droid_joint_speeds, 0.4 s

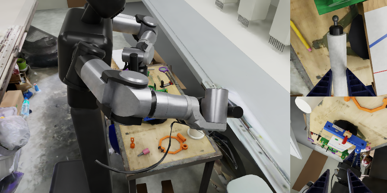R joints -73 -88 77 -78 -154 79 -44, 344 -248 243, -7 73 -68, -81 -44 -39, 30. L joints -80 26 -76 -120 71 89 -108, 193 -28 94, 1 1 -100, 100 -8 0, 23. Camera 113 -981 905, 9 78 -62, 99 -12 0

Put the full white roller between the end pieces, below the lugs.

[0.00, 0.00, 0.00, 0.00, 0.00, 0.00, 0.00, 0.71, 0.03, 0.05, 0.00, -0.04, -0.05, -0.01, -0.07, 1.00]
